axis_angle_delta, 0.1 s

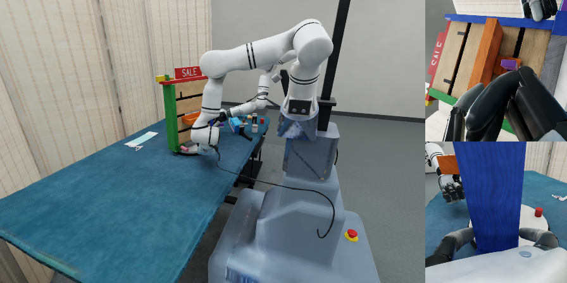R 442 -136 87, 16 95 -25, 98 -18 -5, 61, tips -4 85 134, -14 136 153, -15 87 76, -34 79 72, -51 80 66. L 399 56 116, 62 -68 39, 18 -36 -92, 36, tips 2 90 126, 21 124 150, 21 87 84, 37 78 73, 54 80 67. Camera 1 906 486, 34 -85 -40, -93 -37 -1

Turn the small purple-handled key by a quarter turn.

right position: 0.0 0.0 0.0; gripper: 5.6; thumb: 0.0 -0.1 0.1; index: 0.0 -0.1 0.0
left position: 0.1 2.3 1.6; rotation: -0.78 0.56 0.28 9.0; gripper: 4.3; thumb: 0.0 0.0 -0.1; index: 0.0 -0.1 0.0; ring: 0.0 0.0 0.0
